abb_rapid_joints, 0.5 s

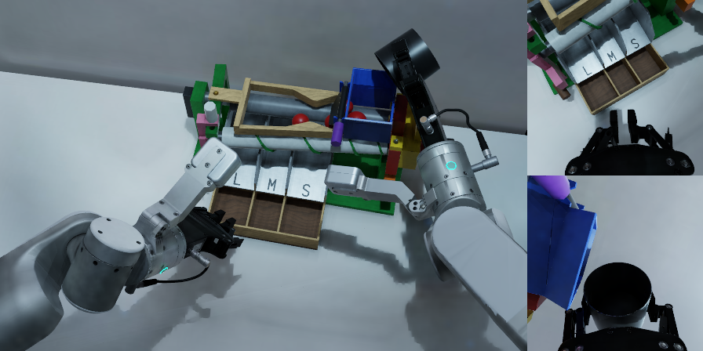R joints 75 34 -90 -73 -32 24 0, 724 -105 258, 95 32 -4, -10 42 90, 60. L joints -53 45 58 -104 -88 51 31, 534 108 127, 61 -34 -72, -49 -87 0, 11. Camera 103 -15 1043, 48 8 -87, 15 -99 0
T_ROB_R: MoveAbsJ [75.3,33.6,-89.9,-73.1,-32.1,23.7,0.4], vmax, fine, tool0;
T_ROB_R: g_MoveTo 60.3;
T_ROB_L: MoveAbsJ [-53.1,45.2,57.6,-104.0,-87.5,50.6,30.8], vmax, fine, tool0;
T_ROB_L: g_MoveTo 11.5;

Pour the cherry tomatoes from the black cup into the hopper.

T_ROB_R: MoveAbsJ [76.0,32.5,-94.0,-73.0,-41.2,28.4,0.6], vmax, fine, tool0;
T_ROB_R: g_MoveTo 19.0;
